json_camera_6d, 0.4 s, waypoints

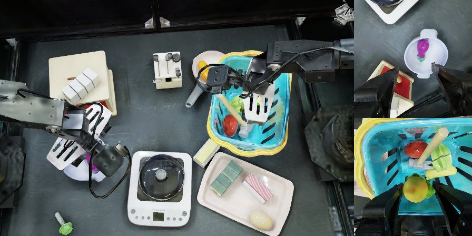R 178 -18 820, -3 41 91, 18 -90 40, 47. L -194 60 784, 6 32 95, -63 75 -22, 55. Camera 890, -1 -40 -92
{"right": {"position": [0.178, -0.018, 0.820], "rotation": [-0.983, -0.179, 0.051, 0.184, -0.897, 0.403], "gripper": 0.047}, "left": {"position": [-0.194, 0.060, 0.784], "rotation": [0.779, 0.578, -0.244, -0.625, 0.750, -0.217], "gripper": 0.055}}

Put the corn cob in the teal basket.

{"right": {"position": [0.188, 0.005, 0.870], "rotation": [-0.980, -0.175, 0.097, 0.200, -0.894, 0.401], "gripper": 0.040}, "left": {"position": [-0.217, 0.073, 0.810], "rotation": [0.703, 0.698, -0.138, -0.707, 0.661, -0.251], "gripper": 0.055}}
